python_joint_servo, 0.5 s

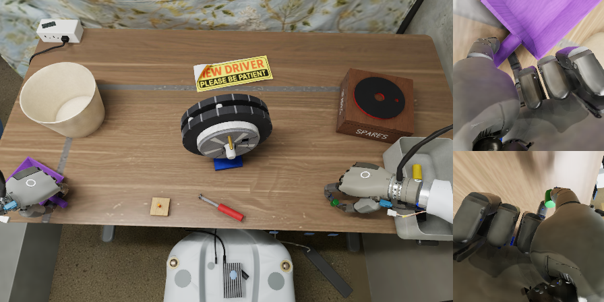R joints -77 -82 -5 -95 -33 47 -1, 357 -286 51, -11 14 -98, -77 -64 0, 13, tips -31 -161 230, -31 -183 232, -9 -152 134, 12 -153 130, 32 -156 123. L joints 98 65 -26 -91 61 -41 8, 371 482 23, 10 25 -96, 92 -38 -1, 15, tips -50 156 225, -51 182 227, -23 155 128, -2 156 126, 18 165 120. Camera 163 4 823, 41 0 -91, 0 -100 0
right.servo_j([-1.341, -1.425, -0.088, -1.665, -0.569, 0.825, -0.020])
right.gripper.move(0.013)
right.move_thumb(-0.031, -0.161, 0.230)
right.move_index(-0.031, -0.183, 0.232)
right.move_middle(-0.009, -0.152, 0.134)
right.move_ring(0.012, -0.153, 0.130)
right.move_little(0.032, -0.156, 0.123)
left.servo_j([1.710, 1.138, -0.461, -1.595, 1.067, -0.718, 0.144])
left.gripper.move(0.015)
left.move_thumb(-0.050, 0.156, 0.225)
left.move_index(-0.051, 0.182, 0.227)
left.move_middle(-0.023, 0.155, 0.128)
left.move_ring(-0.002, 0.156, 0.126)
left.move_little(0.018, 0.165, 0.120)

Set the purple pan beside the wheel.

right.servo_j([-1.292, -1.265, -0.058, -1.607, -0.664, 0.902, 0.060])
right.gripper.move(0.000)
left.gripper.move(0.000)
